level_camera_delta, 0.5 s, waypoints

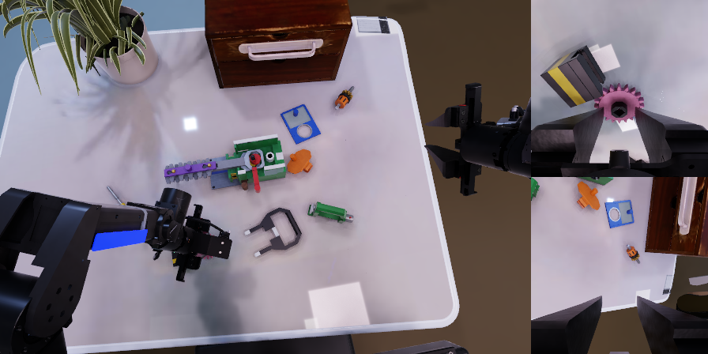R 282 467 223, -24 80 54, -15 -58 80, 39. L -168 738 55, 26 96 -5, 20 0 98, 40. Camera 759, -2 95 30, 100 2 0

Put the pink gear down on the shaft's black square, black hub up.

R500500500500500500499 L500501500500500501469
